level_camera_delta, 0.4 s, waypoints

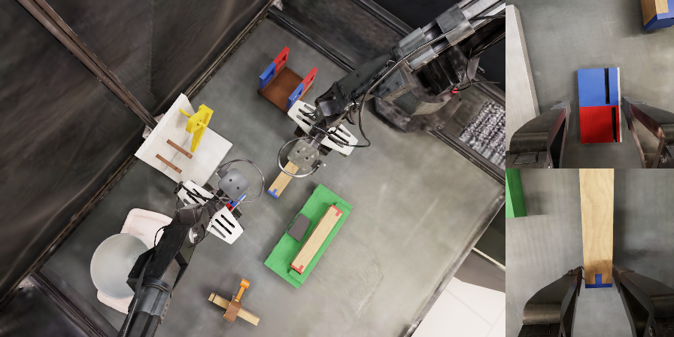R 129 733 190, -12 98 -15, -81 -1 59, 28. L -64 750 61, 28 90 33, 73 2 -68, 54. Camera 766, 0 98 18, 100 0 0

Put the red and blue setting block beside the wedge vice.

R505503501501500499472 L503500499500500500446
